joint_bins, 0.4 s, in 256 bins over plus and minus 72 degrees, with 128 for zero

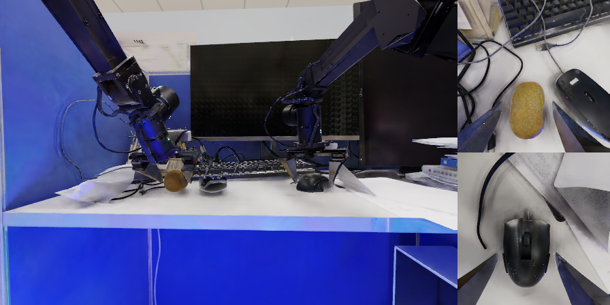R joints 11 145 131 -71 8 56, 507 -233 22, 10 -12 -99, -72 -70 2, 87. L joints -22 117 74 -6 -6 -5, 486 123 31, 61 -16 -77, -25 -97 1, 78. Camera -38 -3 119, 100 -2 -4, -2 -100 0

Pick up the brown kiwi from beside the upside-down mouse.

128 127 125 131 128 128 211 128 130 130 127 128 129 184
